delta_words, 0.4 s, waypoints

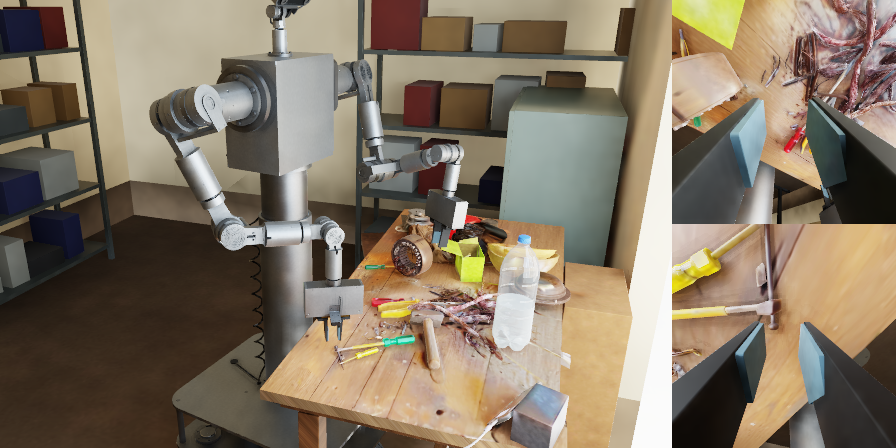R -9 834 1423, -1 100 -1, -99 -1 -16, 26. L 326 706 1776, -13 99 -6, 42 -1 -91, 30. Base. Camera 879, 0 34 94, 100 0 0

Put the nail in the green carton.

R right 10 down 16 away 8 ccw 2 close 3 L tipaway 0 open 1 B500500501
